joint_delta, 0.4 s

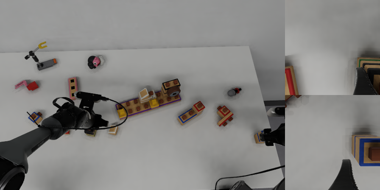R joints -50 77 -39 16 48 -59, 189 -452 89, 25 1 -97, 0 -100 0, 59. L joints -24 96 -47 7 30 -18, 294 165 36, 25 -7 -97, -26 -97 0, 31. Camera 5 1 853, 43 -3 -90, -6 -100 1

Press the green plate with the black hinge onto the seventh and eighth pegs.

R500500500500500500499 L497468470488557519488
